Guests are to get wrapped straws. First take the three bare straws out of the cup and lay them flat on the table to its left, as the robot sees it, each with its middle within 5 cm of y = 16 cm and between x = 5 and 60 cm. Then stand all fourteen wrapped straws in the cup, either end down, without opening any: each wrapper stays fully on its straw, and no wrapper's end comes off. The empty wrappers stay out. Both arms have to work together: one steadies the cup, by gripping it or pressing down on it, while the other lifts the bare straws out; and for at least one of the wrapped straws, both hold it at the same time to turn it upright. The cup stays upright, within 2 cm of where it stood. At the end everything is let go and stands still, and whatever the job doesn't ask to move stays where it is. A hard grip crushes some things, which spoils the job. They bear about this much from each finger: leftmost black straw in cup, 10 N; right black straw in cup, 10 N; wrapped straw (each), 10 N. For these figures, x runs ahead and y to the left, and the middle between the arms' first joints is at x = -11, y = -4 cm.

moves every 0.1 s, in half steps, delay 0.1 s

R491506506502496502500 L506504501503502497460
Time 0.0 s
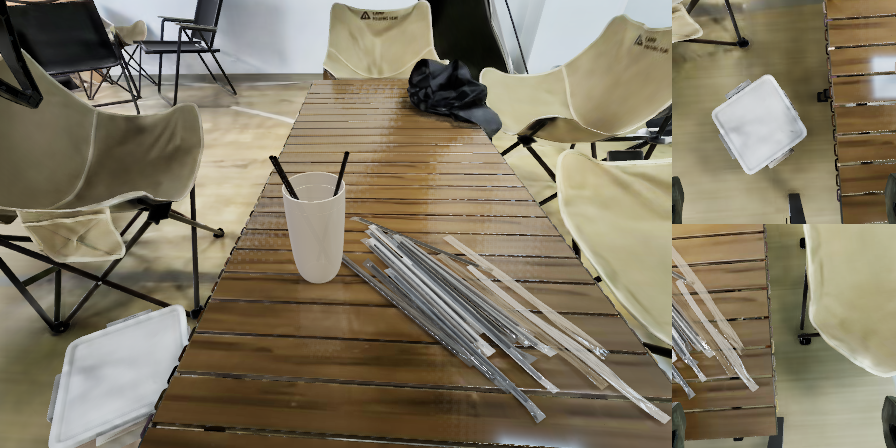C536 R598520305503589546599502489098 L423521326506588546599500488098

R480512511505492503500 L515510503509504496460
R458526524512480508500 L532518505520510489460
R436528537519470512500 L547518510531516485476
R443516537523472511500 L546506512531516485486
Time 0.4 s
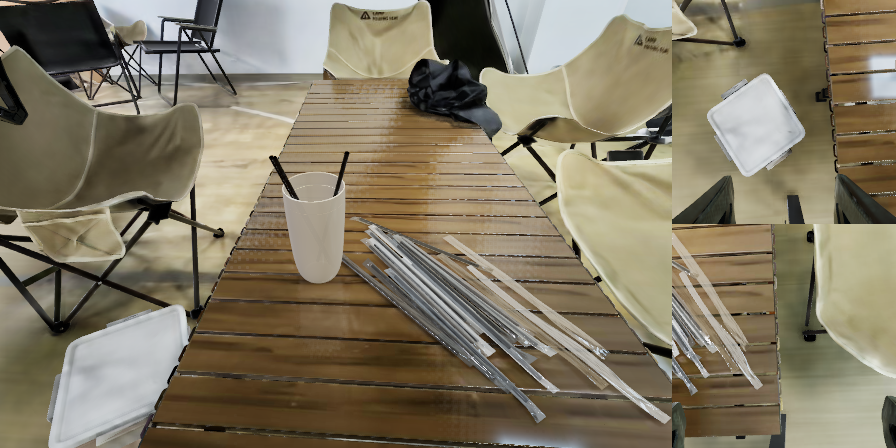C536 R595525305499589545600505493098 L425525326508588547599498486043

R439512546527470512500 L552500521537516484500
R434514552532468513500 L556504529541518483500
R437514547529468512500 L553508525537516482500
R431514550530466514500 L555502527541516481500
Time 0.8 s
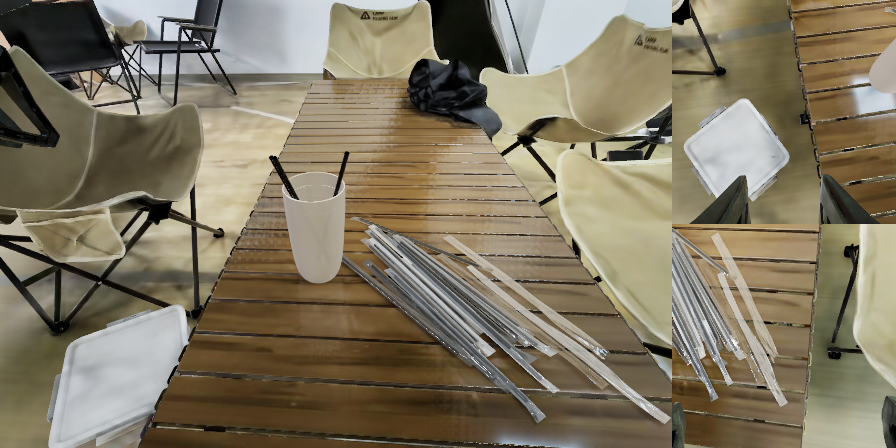C536 R586531309486586549599511507098 L432531326518580557597494478036

R430510554534464515500 L556496533545518480500
R435508547532468513500 L553496527541518481500
R431508548532466513500 L555494527541518481500
R428506553534464515500 L557490528544518478500
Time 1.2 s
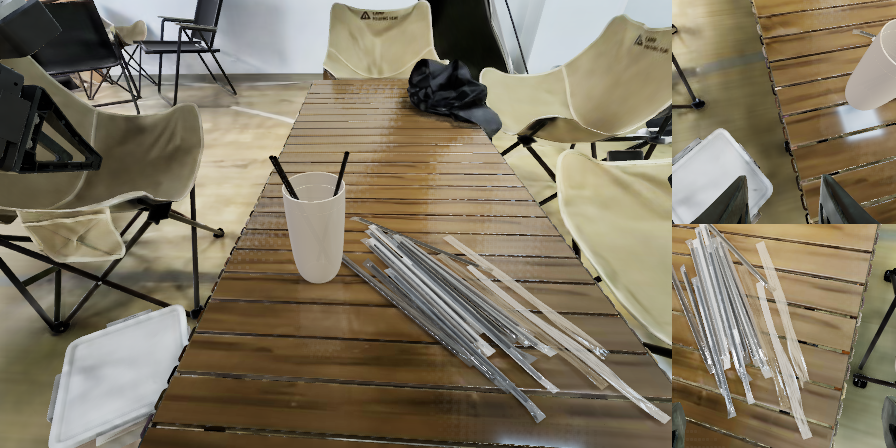C536 R577538314473581553596517522098 L439536327528569567595491470036

R433504548532466513500 L553488525541516481500
R429508549532466515500 L554488523543518480500
R426510553534464517500 L557482524547518479500
R431512548530466516500 L552482521543518480500
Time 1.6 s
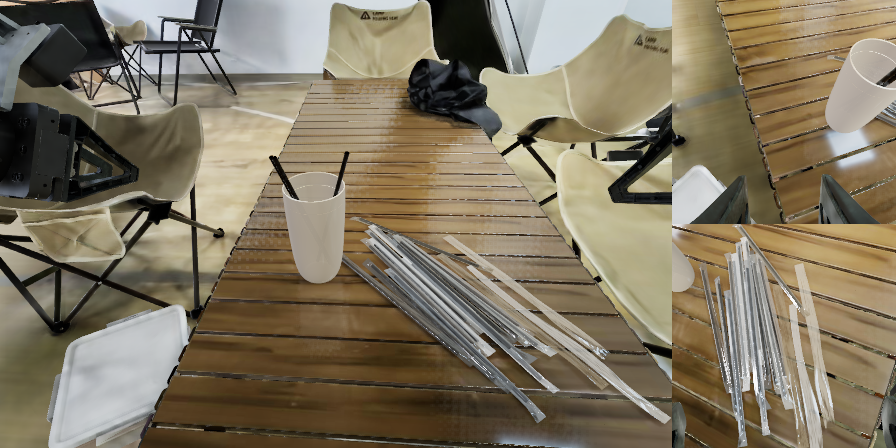C536 R567542319460573556590520538098 L446540329538557573592489461036

R429514549530464516500 L552480521544518478500
R423510552533462517500 L554474523548518477500
R428506547532466515500 L551476517545516480500
R426510545533464517500 L552472515549518479500
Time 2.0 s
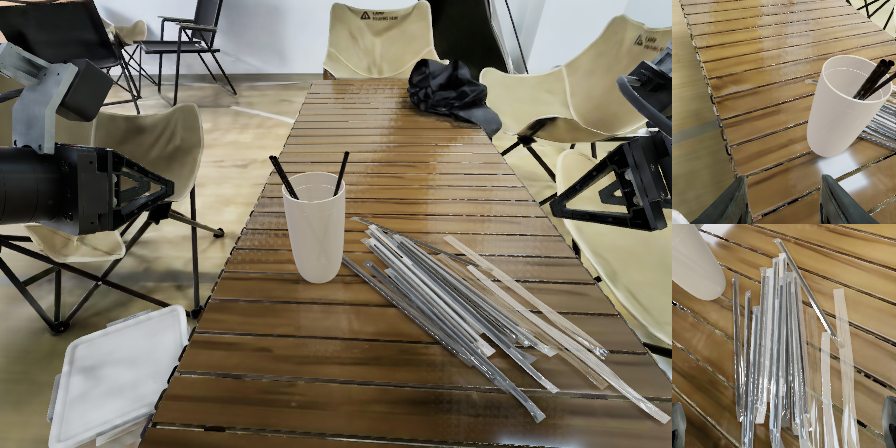C536 R558549325447565554582522553098 L453545330548543577587488453036

R424508547534462517500 L553464517553518478500
R431504542532466515500 L546464514549516479500
R427508541533464517500 L550466513549518479500
R423506542535462519500 L552464513552518476500
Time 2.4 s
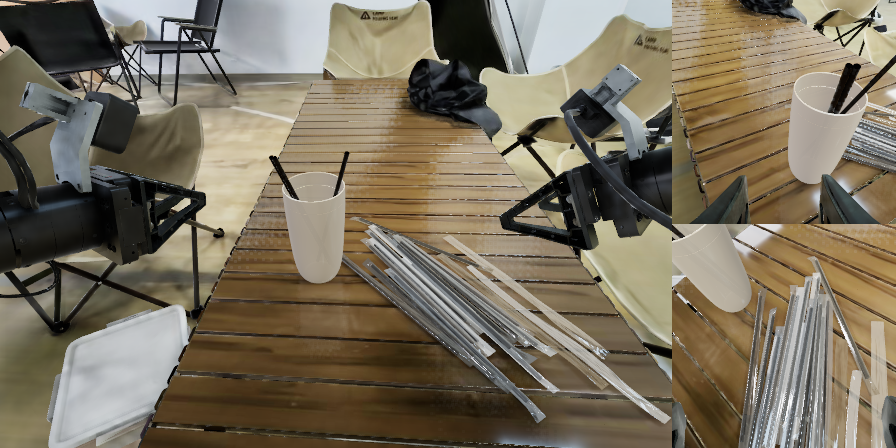C536 R548555330435557551571522566098 L460548332556527578583490445036

R431504538533466517500 L547464508549516479500
R426508537533464517500 L546456504552518476500
R424506535535462519500 L546442504558518475500
R431502532533466517500 L541444501553516478500
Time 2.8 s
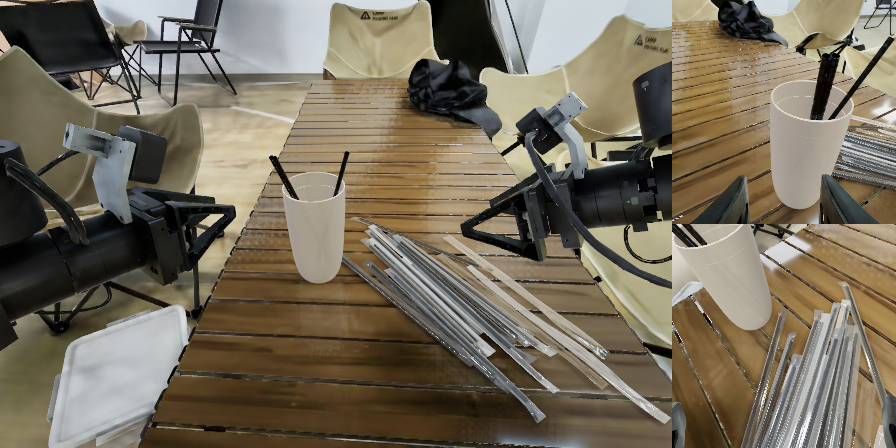C536 R539560336424547545559520578098 L467554334563513577578492438036

R429504532534464517500 L534440495547514479500
R427496539539462518500 L523426493547510479500
R433488538537464518500 L517436492539508483500
R429490538537462518500 L512466491523506491500
